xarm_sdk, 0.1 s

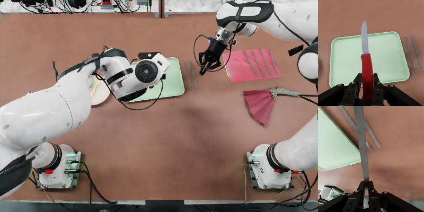R 428 -208 157, -56 42 -71, -37 -90 -24, 11. L 360 56 219, 45 0 -89, 1 -100 0, 27. Camera -97 12 1028, 36 1 -93, 0 -100 -1
right.set_servo_cartesian([427.9, -208.2, 156.5, -161.3, 41.1, -9.6])
right.set_gripper_position(108)
left.set_servo_cartesian([360.5, 55.8, 219.3, 179.9, -26.9, 0.3])
left.set_gripper_position(255)

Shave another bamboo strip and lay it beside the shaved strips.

right.set_servo_cartesian([430.2, -222.5, 107.0, -168.0, 32.8, -2.1])
right.set_gripper_position(0)
left.set_servo_cartesian([360.5, 55.9, 219.4, 179.9, -26.9, 0.3])
left.set_gripper_position(0)
